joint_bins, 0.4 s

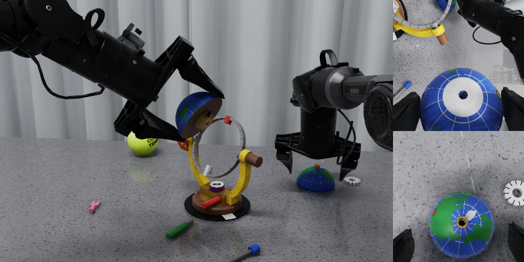R joints 19 119 -103 -19 48 40, 531 -199 41, 54 -9 -84, -18 -98 -1, 86. L joints -36 80 -74 -30 38 -37, 291 -2 213, 43 -71 -56, 4 -60 80, 73. Camera -311 -83 391, 94 12 -32, 13 -99 0

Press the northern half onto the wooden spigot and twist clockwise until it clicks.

127 133 127 127 123 129 220 128 128 128 128 128 128 85
